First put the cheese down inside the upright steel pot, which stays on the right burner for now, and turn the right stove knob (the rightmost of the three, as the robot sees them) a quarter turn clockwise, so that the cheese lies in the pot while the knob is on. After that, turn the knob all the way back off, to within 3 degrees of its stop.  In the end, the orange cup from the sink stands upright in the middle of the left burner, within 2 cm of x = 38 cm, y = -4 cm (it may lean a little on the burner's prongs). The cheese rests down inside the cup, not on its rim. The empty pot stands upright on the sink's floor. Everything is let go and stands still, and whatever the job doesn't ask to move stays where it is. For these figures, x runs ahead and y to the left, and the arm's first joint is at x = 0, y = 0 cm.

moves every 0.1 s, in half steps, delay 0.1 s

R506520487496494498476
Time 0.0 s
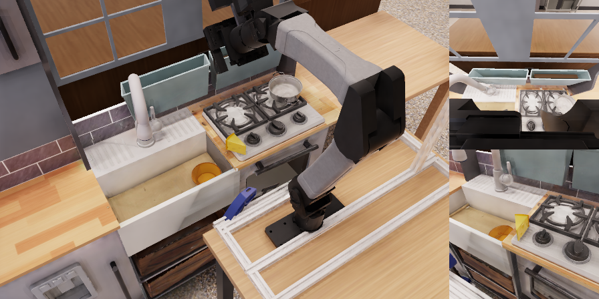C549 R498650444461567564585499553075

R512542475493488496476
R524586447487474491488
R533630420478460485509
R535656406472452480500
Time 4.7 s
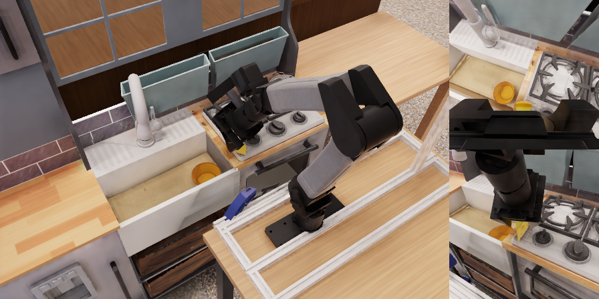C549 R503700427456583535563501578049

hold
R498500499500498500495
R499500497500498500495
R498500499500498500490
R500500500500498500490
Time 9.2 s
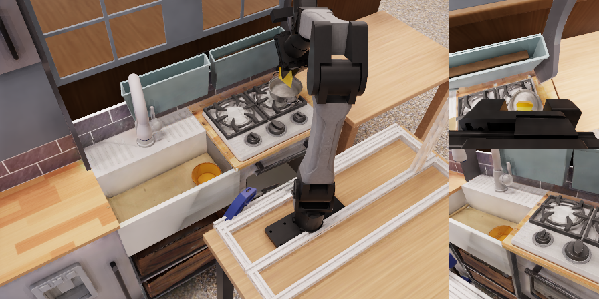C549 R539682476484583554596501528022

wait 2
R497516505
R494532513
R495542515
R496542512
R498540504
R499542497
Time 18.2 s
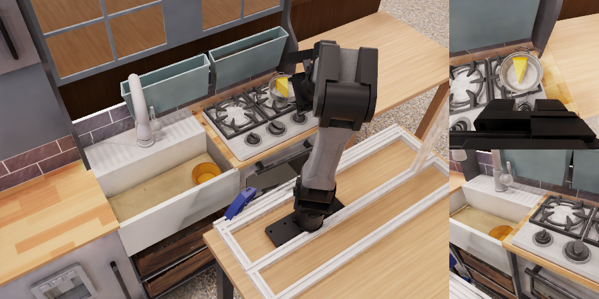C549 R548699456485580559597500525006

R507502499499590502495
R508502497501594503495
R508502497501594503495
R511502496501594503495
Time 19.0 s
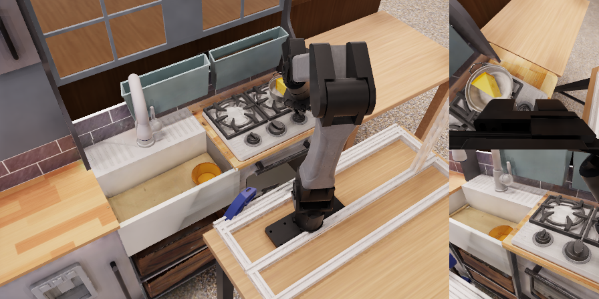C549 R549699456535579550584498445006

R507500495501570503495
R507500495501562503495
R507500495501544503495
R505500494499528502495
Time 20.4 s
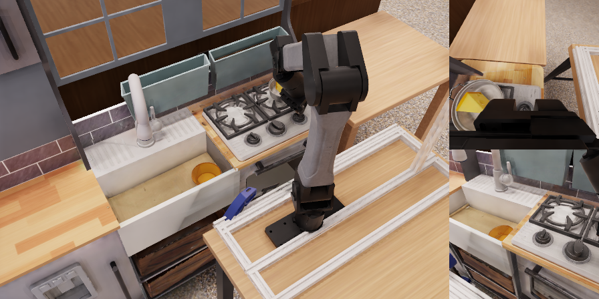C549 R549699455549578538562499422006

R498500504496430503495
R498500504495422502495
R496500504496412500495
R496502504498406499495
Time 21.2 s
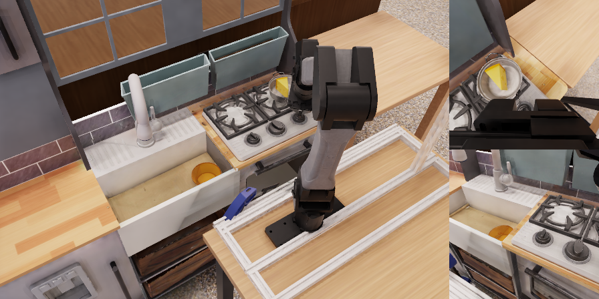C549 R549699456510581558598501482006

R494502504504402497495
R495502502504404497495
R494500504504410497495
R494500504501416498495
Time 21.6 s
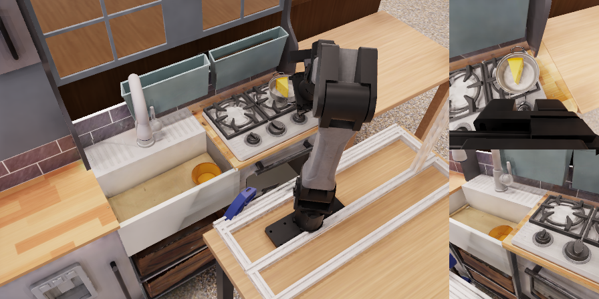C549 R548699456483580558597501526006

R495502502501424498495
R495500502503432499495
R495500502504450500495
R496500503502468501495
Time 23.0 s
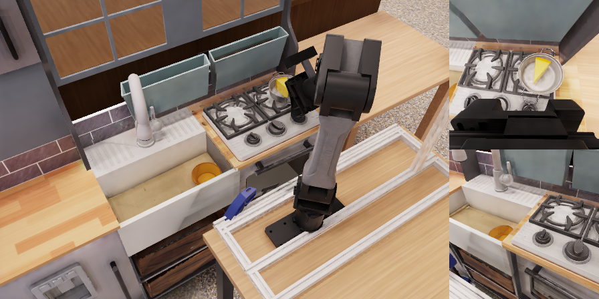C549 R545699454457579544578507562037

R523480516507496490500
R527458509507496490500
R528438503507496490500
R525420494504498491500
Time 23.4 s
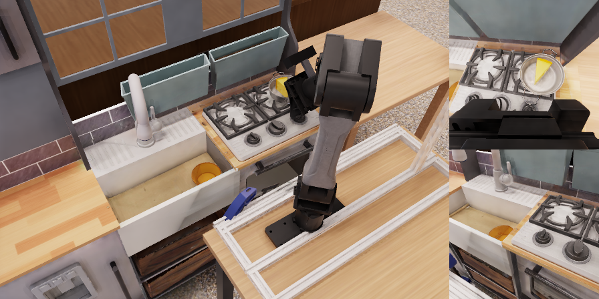C549 R546698454458579544576505564036

R505428480502500492500
R483442467502500492500
R441464444495502493500
R405482422488502492500
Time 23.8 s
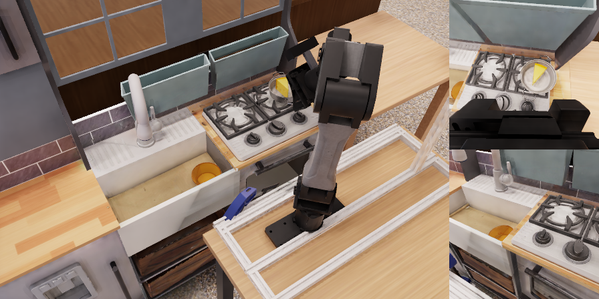C549 R546691453460579546576501565036

R381498401483506494500
R381500401482512491500
R389498408484518492500
R393496414487522491500
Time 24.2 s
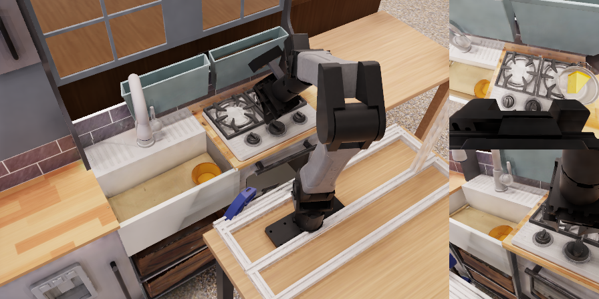C549 R523691439459583538571503570036

R394496417487526491500
R395498419489528490500
R395504424489530490500
R395510428489530490500
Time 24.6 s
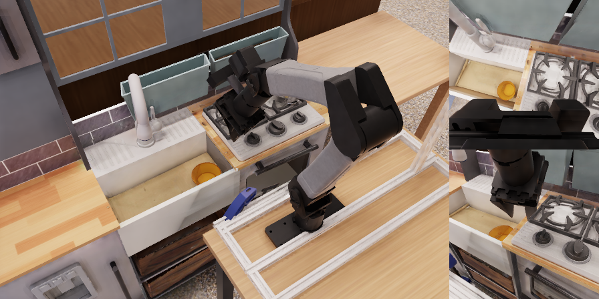C549 R502692424463588531571504571036

R401538447490530493500
R403552466496528496500
R420558490502526501500
R431558504504520504500
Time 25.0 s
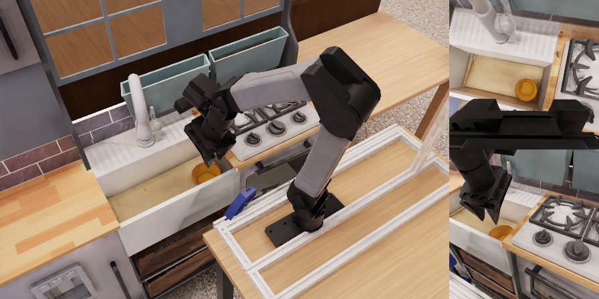C549 R487702410473593524574504567036

R446538516507516508490
R459528515507514508490
R473510514505510507500
R485500513506508505500
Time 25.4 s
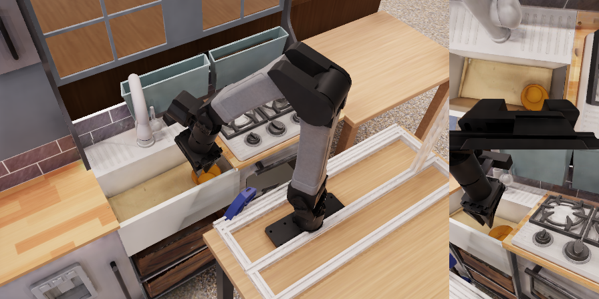C549 R479711410474593527578504562028

R493496510505506503500
R498496508
R502498505
R503498504
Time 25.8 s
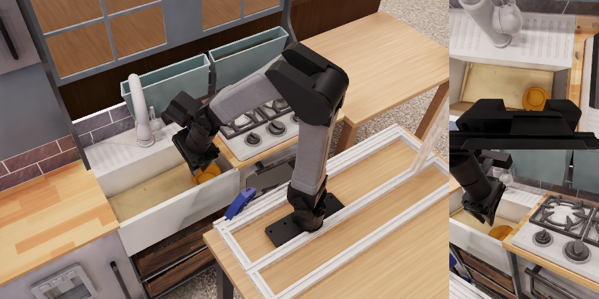C549 R478711411472592528579505561026

R503498504
hold
hold
hold
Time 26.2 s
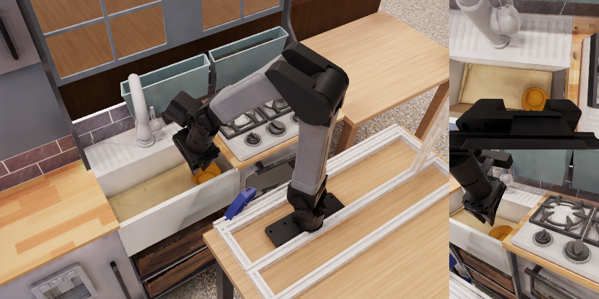C549 R478711411473592530580504560026

R493518505498504499500
R484538510498510499500
R478554514499512502500
R473552518501514503500
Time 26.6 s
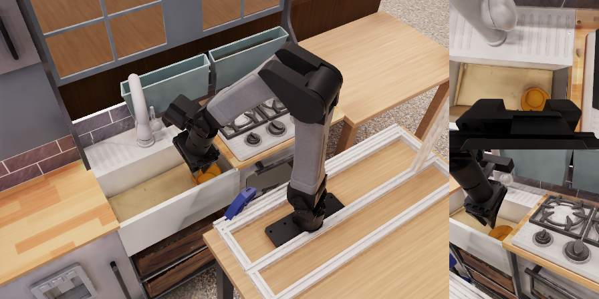C549 R479716411477593528582502557026

R471542517503510508500
R475538514505508509500
R479532512505504509500
R485532508504502506500
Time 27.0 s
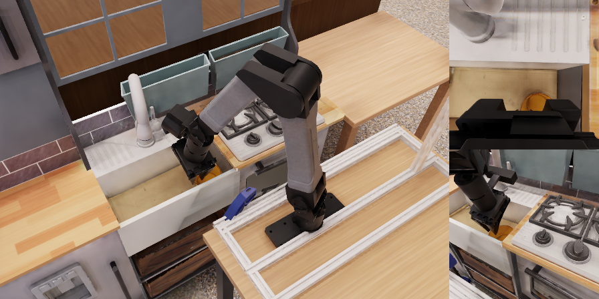C549 R476723413477593530584503554026

R489522504
R492512503
R492504503
R495504502
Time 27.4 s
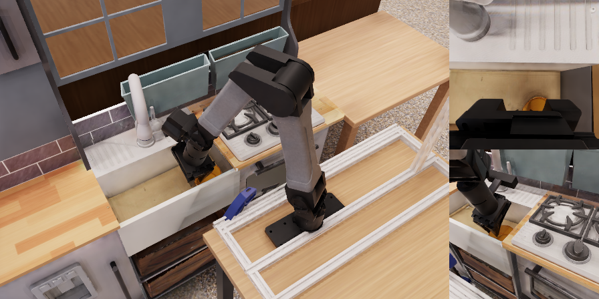C549 R475725414476592531585504553026

R497504501
R500504500
R501504498
R502502496
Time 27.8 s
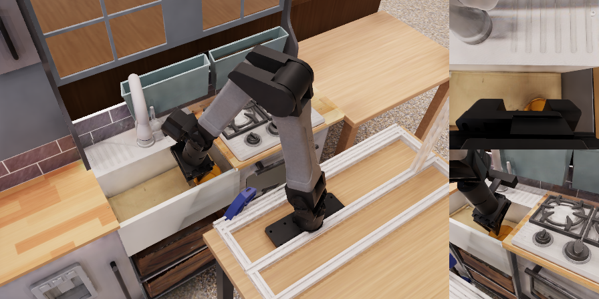C549 R475726414475592532584504553026

hold
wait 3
R500500500500500500493
R502500501500500500493
R502500501500500500488
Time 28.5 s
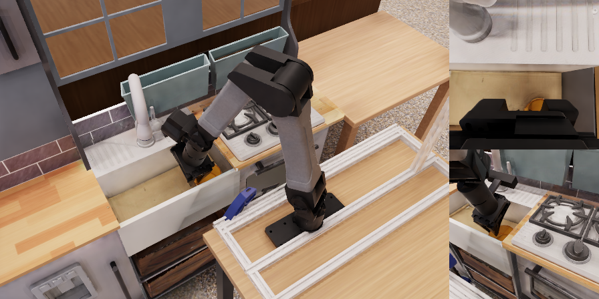C549 R475726414476592531584504554018

R500500500500500500491
R500500500500500500493
R500500500500500500495
R500500500500500500495
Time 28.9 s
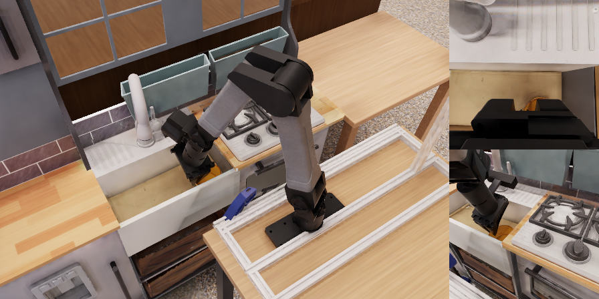C549 R475726414476592531584504554009

R500500500500500500495
R499494502
R499488502
R499484502
R499478502
R498474504
R498468504
R496466504
R495462506
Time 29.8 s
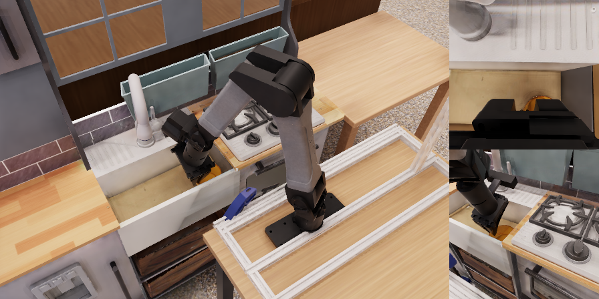C549 R476725413476592531584504553007

R491448509503498504494
R490432511504496504514
R487408513505492507495
R486390515507490508500
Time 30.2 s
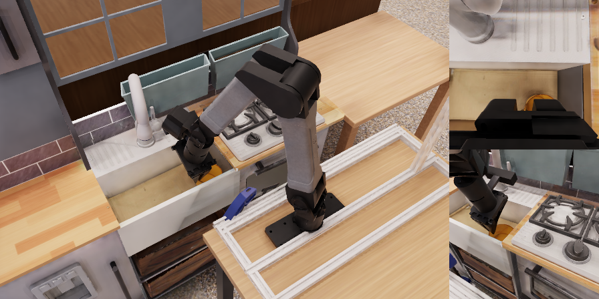C549 R476721413477592531584503553007

R488360516507488512494
R494340513507486512500
R500330509506486514500
R506332505503486513500
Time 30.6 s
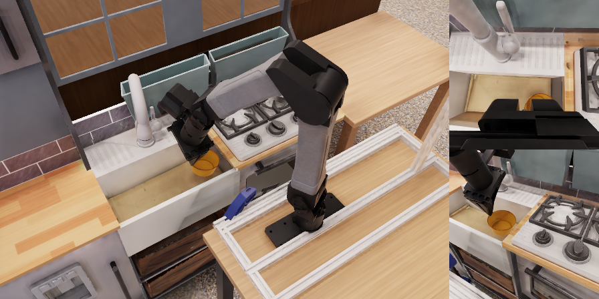C549 R474703416470588535582506557001

R517362506502488505500
R526390506498488499500
R548434533501492485500
R567462560503496475500
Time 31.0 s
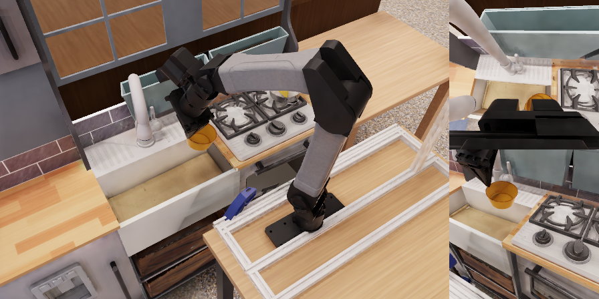C549 R473684420464585538580508559001

R579484588510496467500
R583502603513496460500
R578518605514492458500
R572522602515490461500
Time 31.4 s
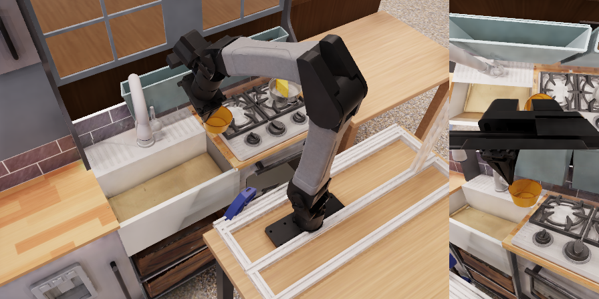C549 R485684435479589541582492557001

R560518596514488467500
R549514595516488472500
R529502586518488482500
R515494574519488489500
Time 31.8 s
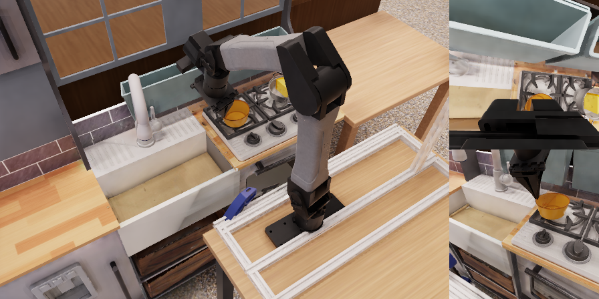C549 R495691446493590542578478559001

R507486553515492492500
R504486538512494495500
R503486526508496497500
R503486521505496498500
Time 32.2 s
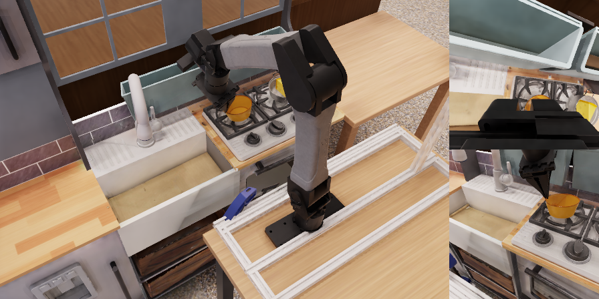C549 R496691449494589546575474560001

R501486521505498498500
R501486521
R500486518
R498488513
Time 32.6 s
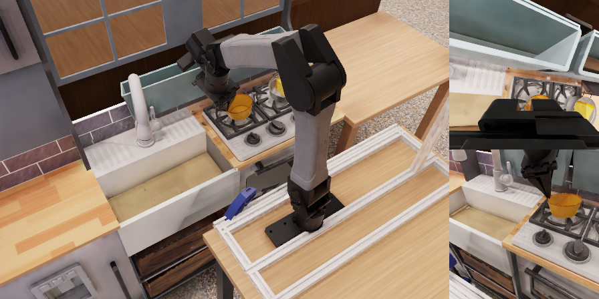C549 R496691451494588547575473561001

R498490508
R498494504
hold
hold
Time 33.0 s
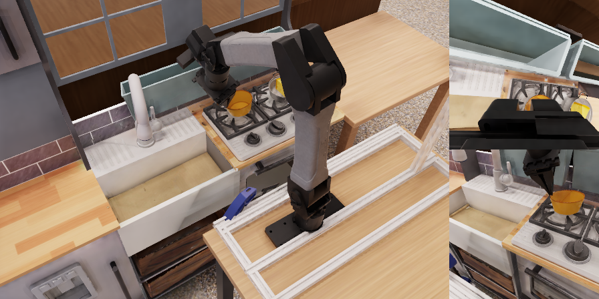C549 R496689452494588548574472561001

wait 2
R497498496502496514500
R496496496506494528500
R493496492508490538500
R487490485508486542500
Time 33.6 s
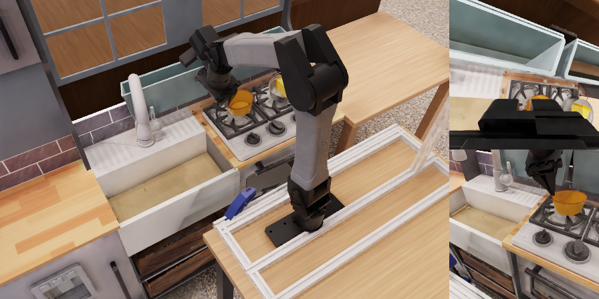C549 R498690453489586549576475560001

R478484489508486533500
R474486494507488526500
R477490493503490517500
R487496487501492512500
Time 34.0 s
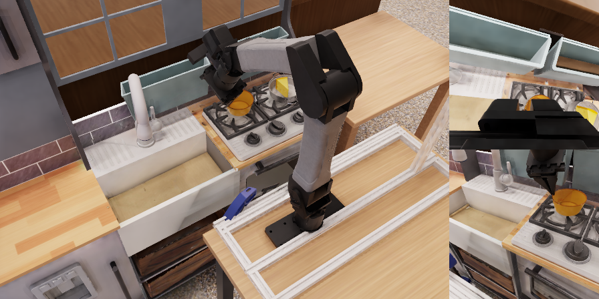C549 R496689453479583552577481561001

R492498485500494509500
R495498484501494507500
R495498487499496506500
R495498493
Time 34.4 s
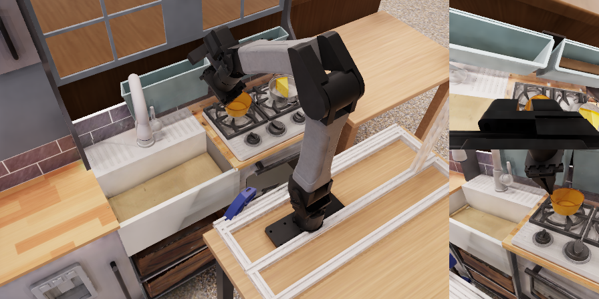C549 R495689452475582551576484563001

R497498496
hold
hold
hold
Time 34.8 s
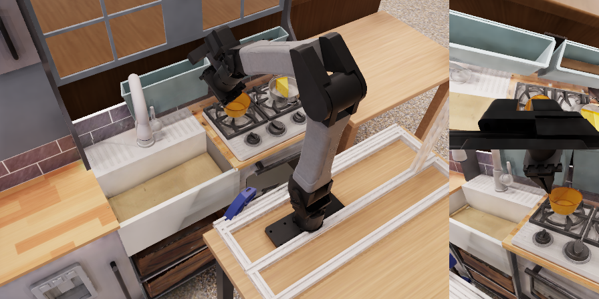C549 R495688452473582551576485564001

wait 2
R501508498
R501514498
R500514500
R499508502
R497502505
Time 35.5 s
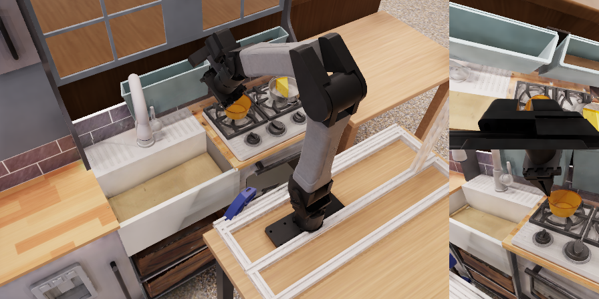C549 R495690451473582551576485564001

R498504504
R499504502
R499504502
R499504502
R500504500
R500504500
R500504500
R502504501
R502504501
R500504500
R500504500
R500504500
R502504501
R500504500
R500504500
hold
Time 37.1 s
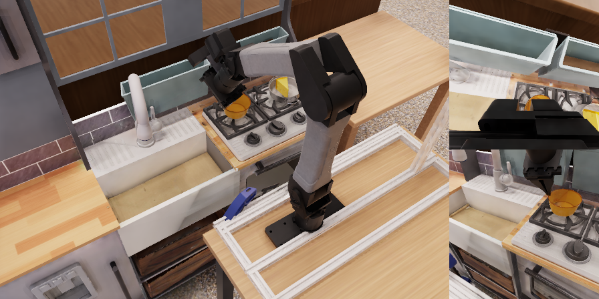C549 R495690451473582551576485564001

hold
hold
R500500500500500500530
R500500500500500500530
R500500500500500500522
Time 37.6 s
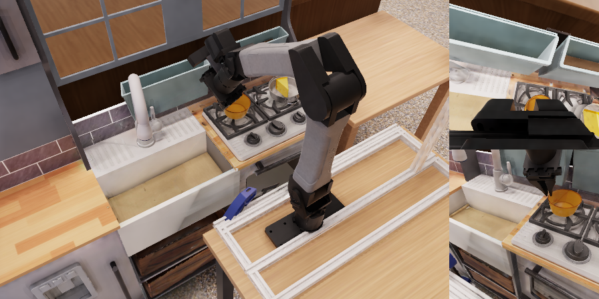C549 R495690451473582551576485564019

hold
R499476493
R499454488
R500428482
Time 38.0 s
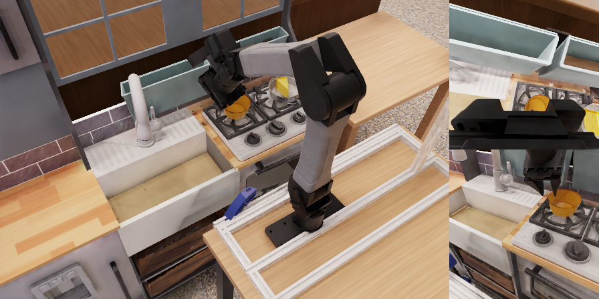C549 R495690451473582551576485564031

R498402481
R511406487504504502500
R526424493503506504500
R572460509496518503500
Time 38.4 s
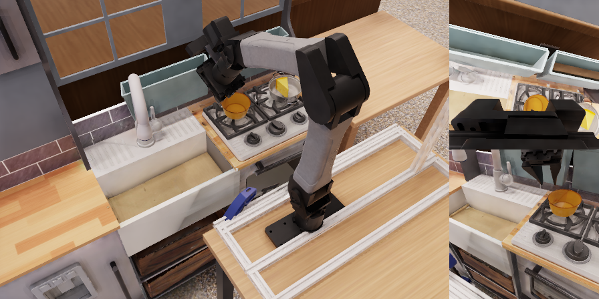C549 R494680451472581552576485564031

R607480524491528505500
R637486543491536509500
R642488546491534513500
R634490544495530515500
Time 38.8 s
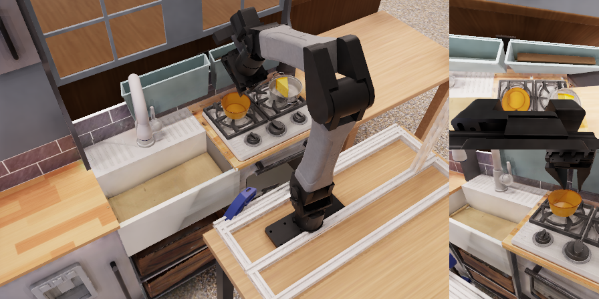C549 R513681457482583553587489548031

R624492543495526515500
R598494541495518515520
R580494542496514513520
R550490529498506513510
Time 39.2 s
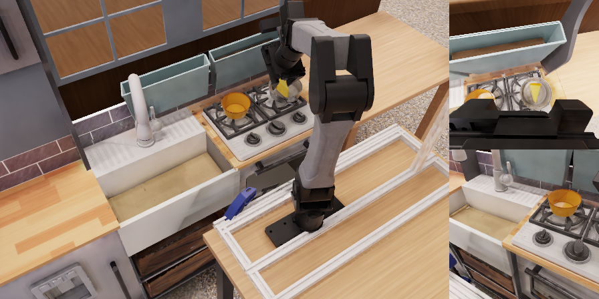C549 R536682465488583554596496528047

R532486520500502509500
R510484512501496507500
R496484507500494504500
R492484503501492503500
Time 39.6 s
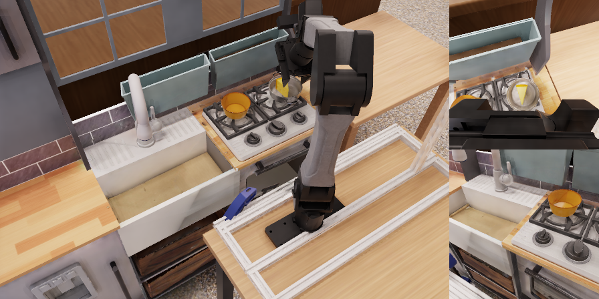C549 R542683468488583554597500523050

R493484501501494503500
R495484502501494503500
R495484502501494503500
R496486500
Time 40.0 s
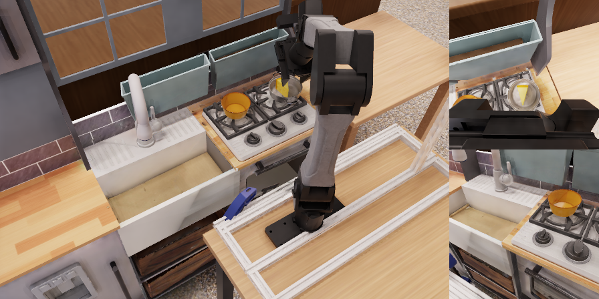C549 R542682468487583554597500524050

R496492498
R498498495
R498498495
hold
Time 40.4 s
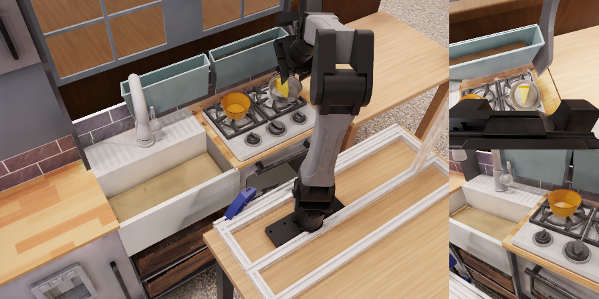C549 R541681468485583554597501526050

hold
R501496503
R501496503
R501496503
R501496503
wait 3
R497512514
R495524529501498498500
R493540541
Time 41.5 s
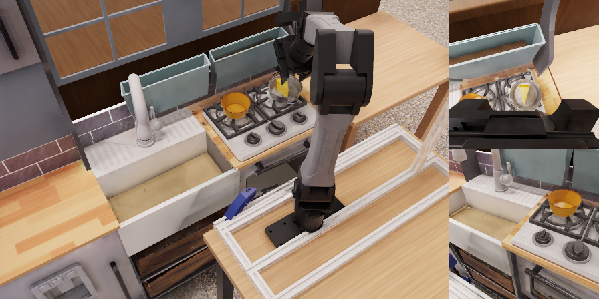C549 R541681468485583553597501526050

R492552552503496499500
R491550545
R489540541505496498500
R489532537507496499500
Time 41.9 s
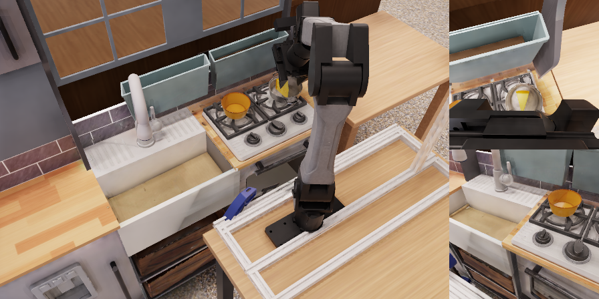C549 R541688473485584551597502526050

R489534535507496499500
R491536531
R491536527
R490530520
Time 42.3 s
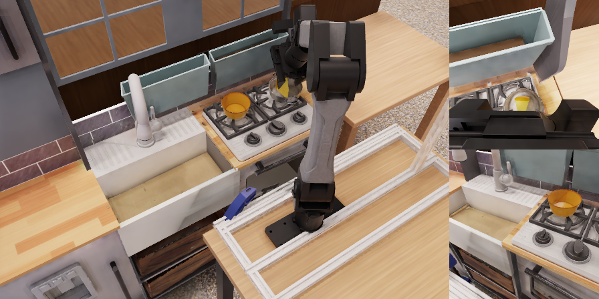C549 R540692477484583553596501527050

R491522513
R494518508
R495518506
R494520504
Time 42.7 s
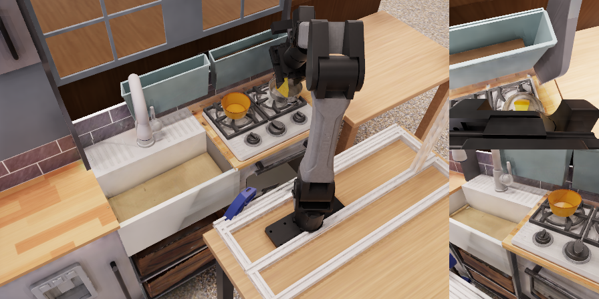C549 R540693478484583554596501527050

R494520504
R496518500
R497516496
R501512494
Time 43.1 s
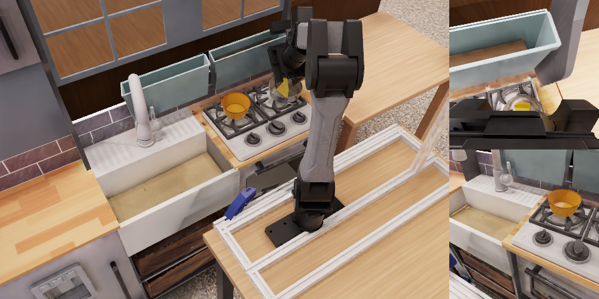C549 R539693479484582555596500528050

R502512492
R502510492
R501506494
R502502496
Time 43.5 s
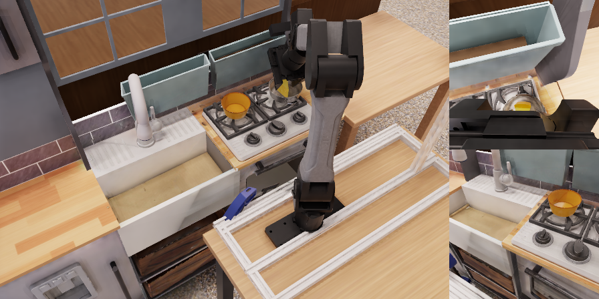C549 R539695479484582554596501528050

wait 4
R501500498498502499495
R501500498498502499495
R501500498500502500490
R501500498498502499490
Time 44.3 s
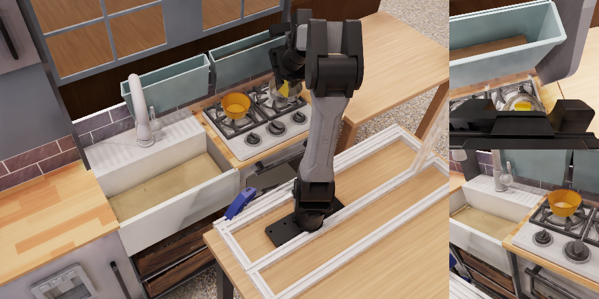C549 R539695479484583554596501528042

R501500498500500500490
R500498500500500500490
R500498500500500500490
R500500500500502500490
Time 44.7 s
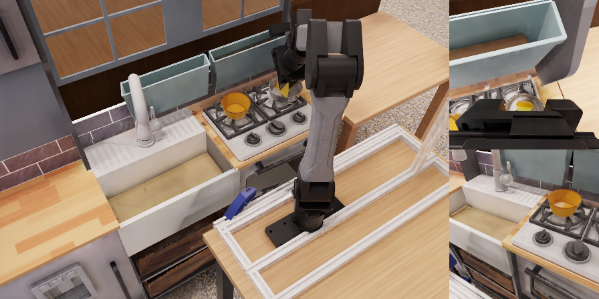C549 R539695479484583554596500528025

R501500498500502500490
R500500500500500500490
R500500500499500502490
R500500500499500502495
